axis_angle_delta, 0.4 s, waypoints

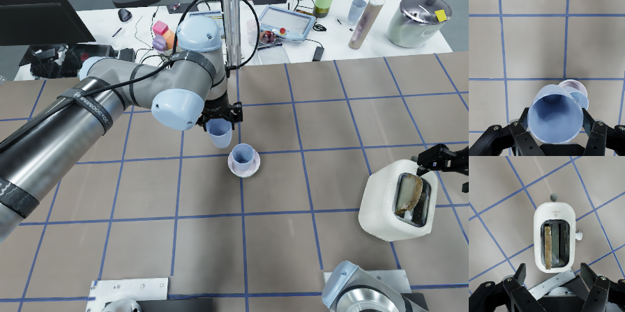R 320 -457 298, -3 -5 -100, -48 -87 5, 87. L 534 55 235, 0 0 -100, 1 -100 0, 79. Camera 180 -6 799, 42 3 -91, -4 -100 -5

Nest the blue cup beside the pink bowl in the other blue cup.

right position: 0.0 0.0 0.0; gripper: 8.7
left position: -3.6 -7.0 1.4; rotation: 0.13 0.99 -0.02 0.2; gripper: 3.8
